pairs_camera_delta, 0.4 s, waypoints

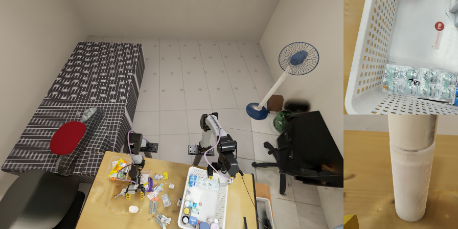R -241 562 1081, 3 96 -29, -100 2 -2, 71. L 271 361 923, -2 88 48, -100 -4 3, 90. Camera 1269, 0 -54 -84

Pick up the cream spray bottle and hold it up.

R: position x=+1 y=+48 z=-13 rotation rx=-1.1 ry=+0.0 rz=-0.1 grip=-11 | L: grip=-10
